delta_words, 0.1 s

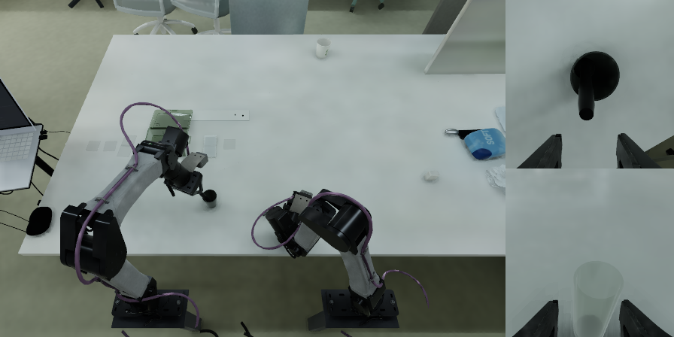R 179 915 441, 41 27 87, 91 -6 -41, 37. L -183 790 419, 27 96 11, 88 -20 -42, 31. Camera 940, 0 85 53, 100 0 0

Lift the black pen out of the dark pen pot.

R left 8 up 45 near 14 tipnear 1 ccw 1 tipright 2 close 7 L tipaway 0 close 1
